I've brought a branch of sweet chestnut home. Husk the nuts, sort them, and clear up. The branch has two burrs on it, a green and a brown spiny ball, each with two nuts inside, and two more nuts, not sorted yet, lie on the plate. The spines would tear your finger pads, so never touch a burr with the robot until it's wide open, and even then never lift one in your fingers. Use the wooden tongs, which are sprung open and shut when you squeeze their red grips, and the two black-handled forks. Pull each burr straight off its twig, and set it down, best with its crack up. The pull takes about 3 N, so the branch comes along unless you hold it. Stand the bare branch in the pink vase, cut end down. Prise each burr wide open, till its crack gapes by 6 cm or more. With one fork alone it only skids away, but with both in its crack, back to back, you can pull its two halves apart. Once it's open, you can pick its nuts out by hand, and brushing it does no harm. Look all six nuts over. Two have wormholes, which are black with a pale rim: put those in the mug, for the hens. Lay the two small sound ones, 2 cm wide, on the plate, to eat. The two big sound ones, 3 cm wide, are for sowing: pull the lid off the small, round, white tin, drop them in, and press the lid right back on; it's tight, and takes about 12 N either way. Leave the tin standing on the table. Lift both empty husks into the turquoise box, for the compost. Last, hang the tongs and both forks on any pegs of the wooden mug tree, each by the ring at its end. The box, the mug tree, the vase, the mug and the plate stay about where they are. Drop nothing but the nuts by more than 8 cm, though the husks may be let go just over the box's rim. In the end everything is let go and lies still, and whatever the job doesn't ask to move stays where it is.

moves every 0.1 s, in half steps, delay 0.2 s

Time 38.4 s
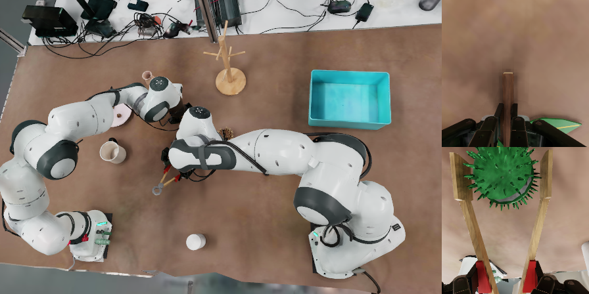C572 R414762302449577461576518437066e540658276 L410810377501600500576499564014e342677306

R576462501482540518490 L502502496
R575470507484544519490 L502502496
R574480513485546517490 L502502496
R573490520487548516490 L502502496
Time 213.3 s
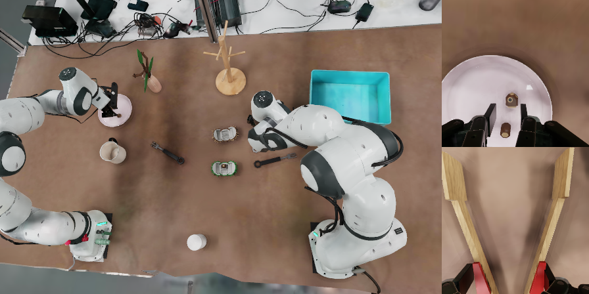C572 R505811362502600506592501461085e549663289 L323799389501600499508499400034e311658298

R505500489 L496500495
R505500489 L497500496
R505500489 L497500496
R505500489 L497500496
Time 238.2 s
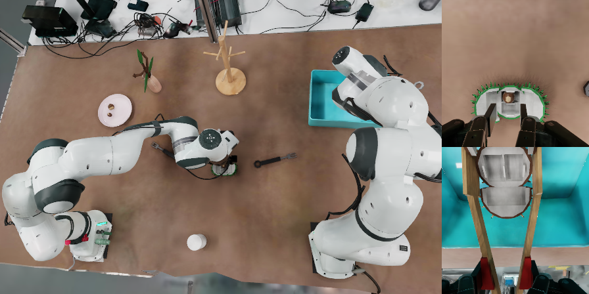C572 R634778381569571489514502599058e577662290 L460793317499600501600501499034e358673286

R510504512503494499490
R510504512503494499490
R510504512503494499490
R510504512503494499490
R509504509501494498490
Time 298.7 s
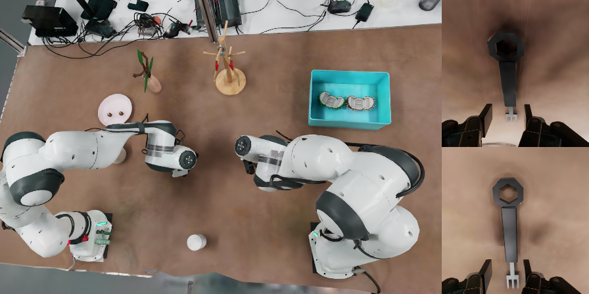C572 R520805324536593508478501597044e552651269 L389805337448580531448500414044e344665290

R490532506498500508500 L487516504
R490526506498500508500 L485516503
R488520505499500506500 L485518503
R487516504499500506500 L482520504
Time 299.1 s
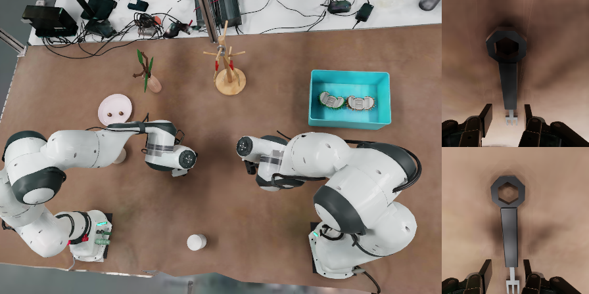C572 R521808324536593508478501597044e552652271 L388807338448580531448500414044e345666291

R486514506499500506500 L485516503
R486514506499500506500 L488512501
R486514506499500506500 L491508500
R486514506499500506500 L491504500
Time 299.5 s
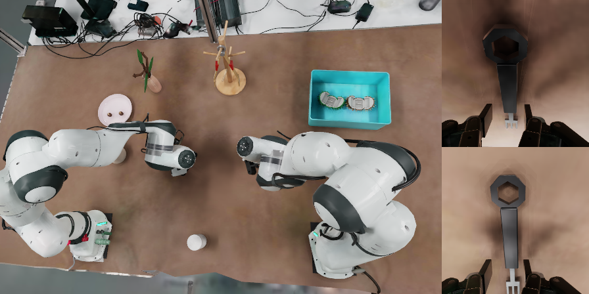C572 R521808324536593508478501597044e552652272 L387808339448580531448500414044e345666291

R486514506499500506500 L491504500
R486514506499500506500 L491502500
R488512505 L494500499
R491510504 L494500499
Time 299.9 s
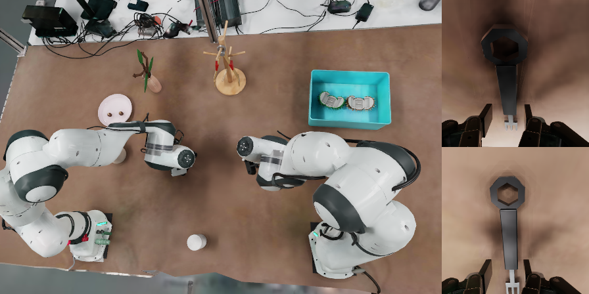C572 R521808324535593508477500597044e552652272 L387809339449580531448500414044e345667292

R494506504 L494498499
R495502506 L494498499
R495500506 L496498500
R495500506 L496496500
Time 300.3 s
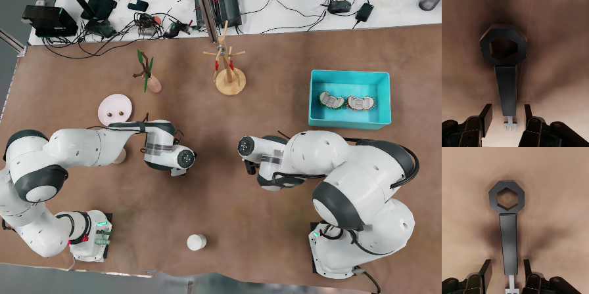C572 R520809324534594507478501597044e551653273 L386810339449580530448500414044e345666292

R495500504 L496494500
R495500504 L498494499
R495500504 L498492499
R496500503 L498492499
R496500503 L498492499
R496500503 L498492499
R496500503 L498492499
R496500503 L498492499
L498494499
L498496499
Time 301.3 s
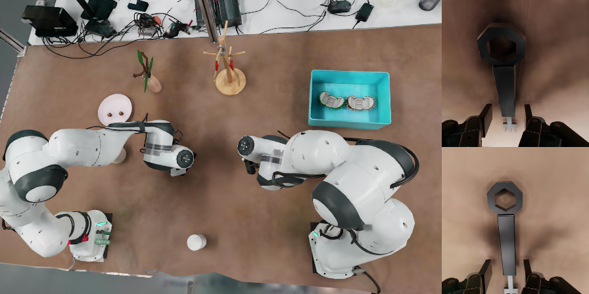C572 R519809324533594507478500597044e551653273 L386810339449581530448500414044e345666292

hold
hold
hold
hold
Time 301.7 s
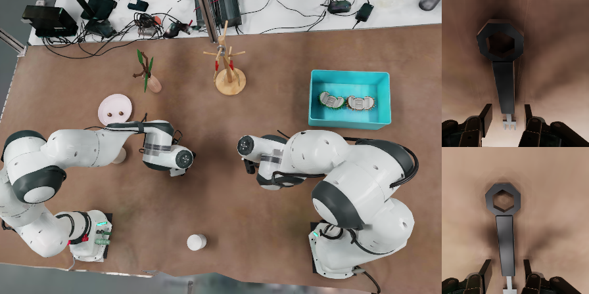C572 R519809324533594507478500597044e551653273 L385809338449581531448500414044e344666291

hold
R500500500500500500460 L502502501500502500460
R500500500500500500460 L502502501500502500460
R500500500500500500460 L502500501500500500460
R500500500500500500470 L502500501500500500470
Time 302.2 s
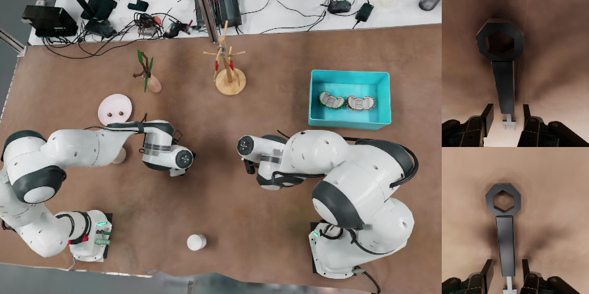C572 R519809324533594507478500597035e551653273 L386809338450581531448500414036e344666291

R500500500500500500481 L502500501500500500480
R500500500500500500482 L502500501499500502483
R500500500500500500482 L502500501499500502483
R500500500500500500482 L502500501499500502483
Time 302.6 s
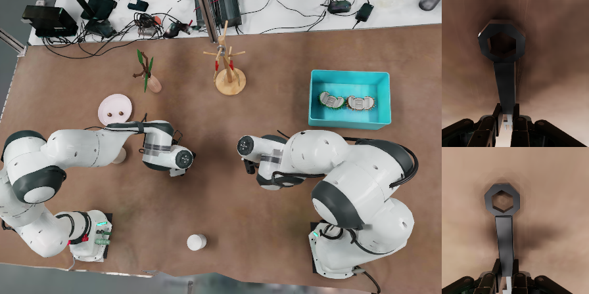C572 R519809324533594507478500597018e551653273 L386809338450581531448500415018e344665291

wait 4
R500476500 L502476501
R502450501 L502452501
R502428510500502504490 L504424506498498499490
R504410518499502506490 L504404509497496496490
R509410539498502513490 L507394517495492493490
R516416553497502519490 L510394525493490487490
R517432554495502518490 L506410528490490488490
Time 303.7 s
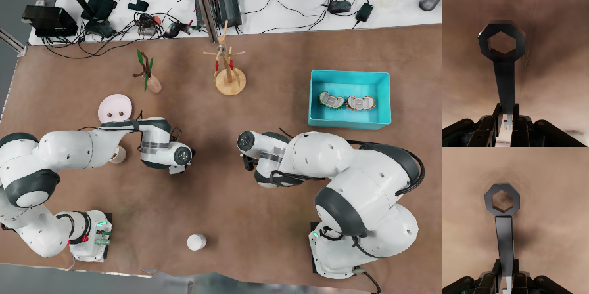C572 R517803328529595508479499598018e553651269 L387801341451581531449502414018e341662288

R515446564494502524490 L508418533488488485490
R508456572494504529490 L510422537486486484490
R505460579495504531490 L516422540487484482490
R505468561496502525490 L512442529489488486490
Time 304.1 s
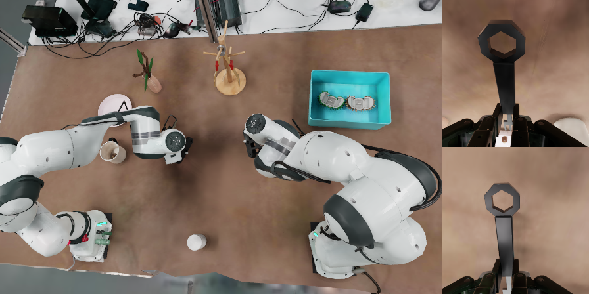C572 R518794339518598506482498598018e557649264 L390786347457586526454504411018e335656283

R502468562496502525490 L515440528489488486490
R496470565496502529490 L517438529488488485490
R494468578496502534490 L520428535487486482490
R496476565496500525490 L515440528489488486490
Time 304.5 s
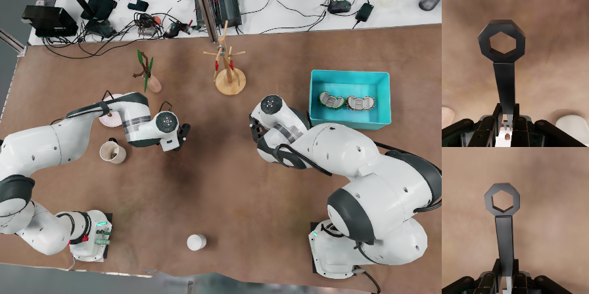C572 R519789348507600505485496599018e559649265 L392778352463590521460505409018e331654282

R496478570495500527490 L513438531488488485490
R492480572496502529490 L516438531486488484490
R489476582494502533490 L519430537485486481490
R490480567495500527490 L514444530489488486490
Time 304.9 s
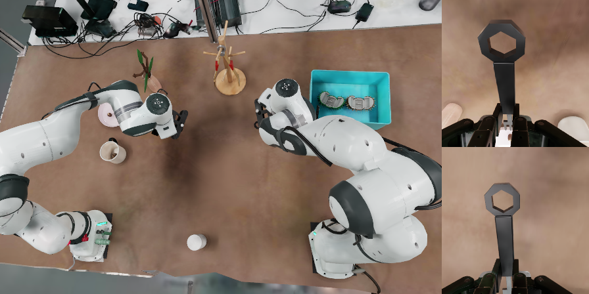C572 R519785359494600504488495599018e561649268 L395768358470594517466506406018e329653282

R491478570494500529490 L517448533489488486490
R487476570493500532490 L519452532489488483490
R485470578491500536490 L523450539486486479490
R484474562492500529490 L517462533488488485490
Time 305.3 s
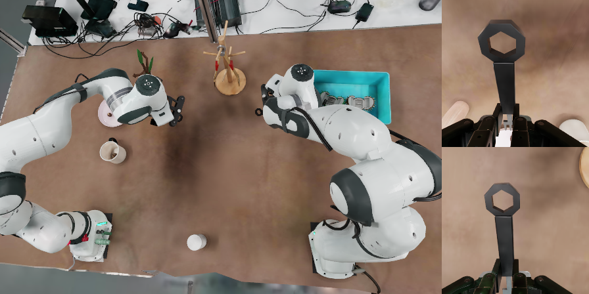C572 R520782371481598505492493599018e563651273 L398759364478597512472506404018e328653282

R482472565493500530490 L517470540489488483490
R478470570494500533490 L523478543488486480490
R475464579494500538490 L530482551487484478490
R479470563493498532490 L525488544489488481490
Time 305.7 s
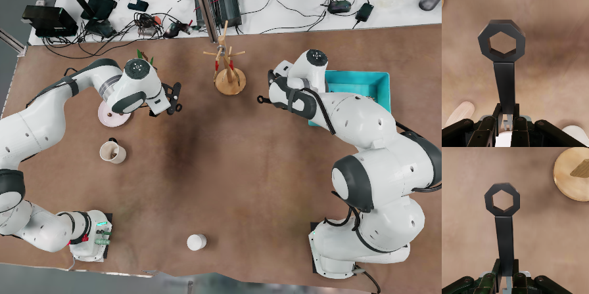C572 R521779382469595505496494600018e565654280 L401752370486599509479506402018e327653283

R479468568493498535490 L526496549490488479490
R476466573494498538490 L530502551490486477490
R475460584495498540490 L534504560491486473490
R476464569496498534490 L529506553494488477490
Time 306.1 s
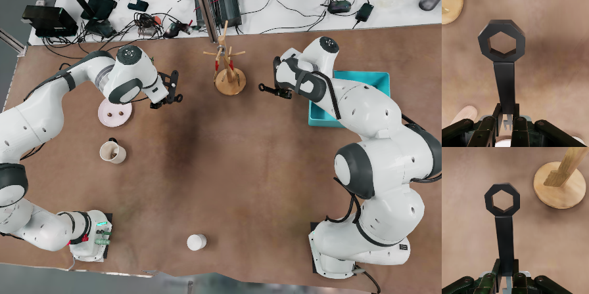C572 R521775392458590504500495600018e568658286 L404749376494600506487505401018e326655287

R476462573497498537490 L530514560495488475490
R473458578498498539490 L534520565494486472490
R471454586499498542490 L538524571496484469490
R470454590499500542490 L541536582496480464490
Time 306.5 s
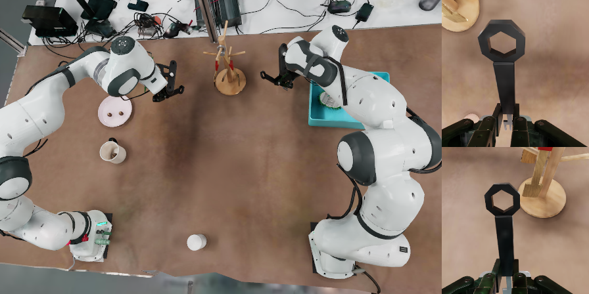C572 R520772403447584504503497600018e572664293 L407750382504600504494504400018e326657291

R465456590499500542490 L543546587497478462490
R463462577499498538490 L538546580497480467490
R453466566501496534490 L538548583497480467490
R446470558500496531490 L542548585498480465490
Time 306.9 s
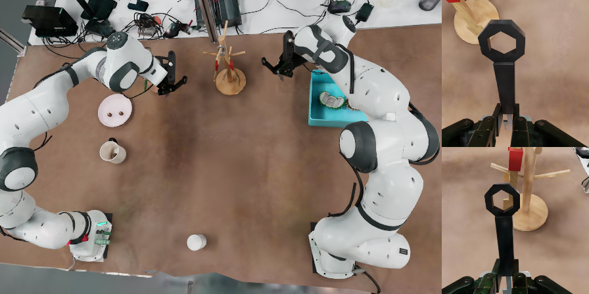C572 R519769415435576505506499600018e576671301 L412754392519598505504505400018e326661297

R448470545501496528490 L539540576499482468490
R438478533500498522490 L537538582498484470490
R428484526499498520490 L538536587498484470490
R438482515501498516490 L538530592497486471490
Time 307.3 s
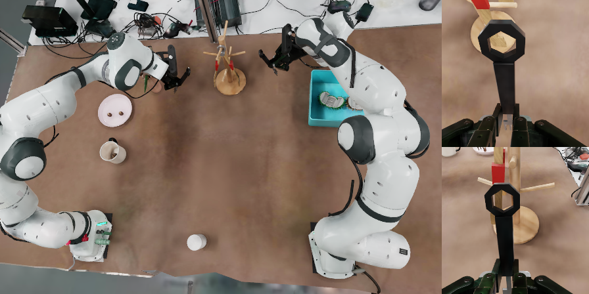C572 R514769422429570505507499600017e577679307 L416761402532595508514504401018e327666304

R453478512500498513490 L535526590498488474490
R471472512501500512490 L529518571498490479490
R485470512501502512490 L525510565499494484490
R487470511501502512490 L522502558497496487490
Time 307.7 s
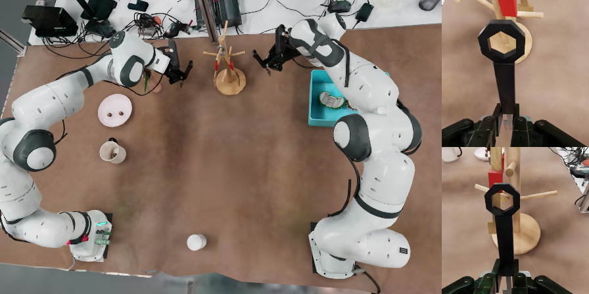C572 R507771423427568504505500600017e575683309 L420766412540591510520502402018e328673310

R488470510499502511490 L518498557499498488490
R487472507499502511490 L514500543497498492490
R487472507499502511490 L510504537496498494490
R487472507499500511490 L509504531496500495490
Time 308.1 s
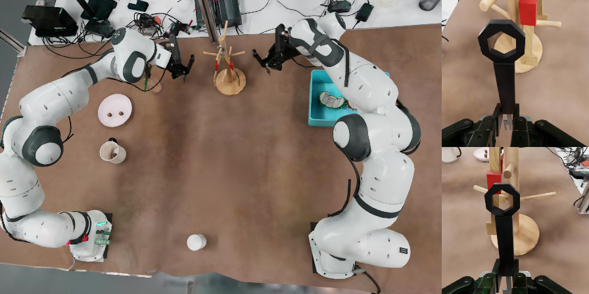C572 R507770424427568504505500600017e575683310 L422766419543589512522503403018e329679314

R487472507499500511490 L507504530496500495490
R487472507499500511490 L506504532495500497490
R487474504499500511490 L503506533
R487474504499500511490 L502508535
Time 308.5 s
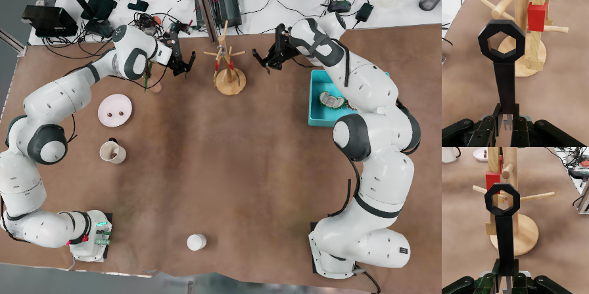C572 R507770424426568504505500600017e575683310 L424766422544589512522502403018e330682316

R488476501500500509490 L498508530
R489478499500500509490 L496508525
R489478499498500508490 L493508519
R491480500498500508490 L492506516
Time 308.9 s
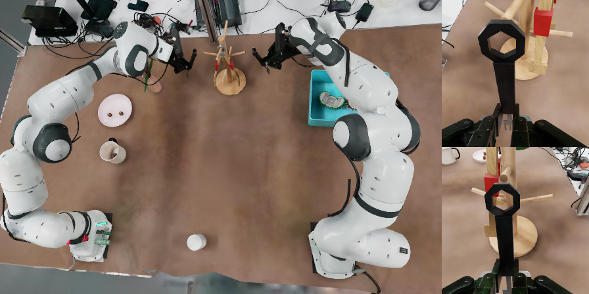C572 R507769425426567505506499600017e575683310 L425766424545589511522501403018e331685318

R492480498498500508490 L490506515
R492480498498500508490 L490506515
R492480498498500508490 L488508514
R492480498500500509490 L488508514
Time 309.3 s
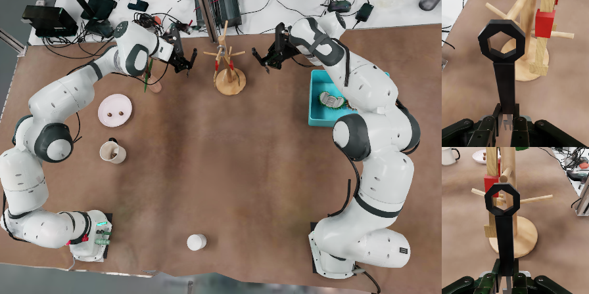C572 R507769425426567505506500600017e575683310 L425766424545588511522501403018e331686318

R492480498500500509490 L488508514
R494482499499498506490 L488508514
R496486498 L488508514
R496486498 L488508514
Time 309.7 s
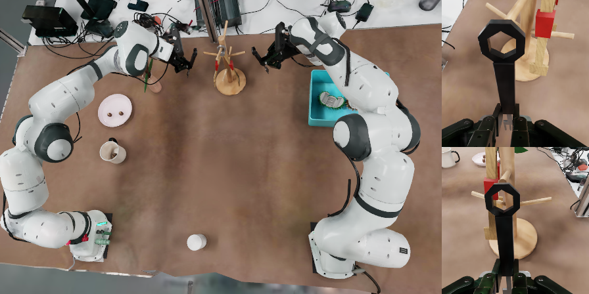C572 R506768425425566505507500600017e575683310 L425766425545588511522501403018e331686318

R496488498 L488508514
R496488498 L489506512
R497490496 L493504510
R496490498 L495502504
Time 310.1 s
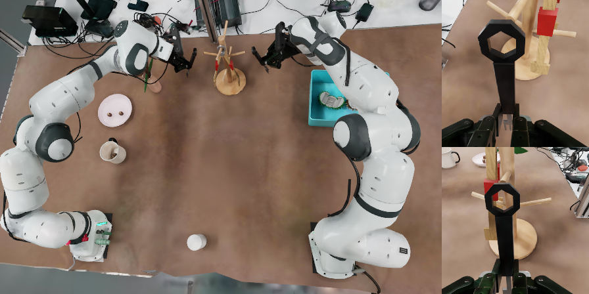C572 R506768425425566505506500600017e575683310 L425767425545589511522500403018e331687319

R498494499
R498494499
R498496499
R498496499
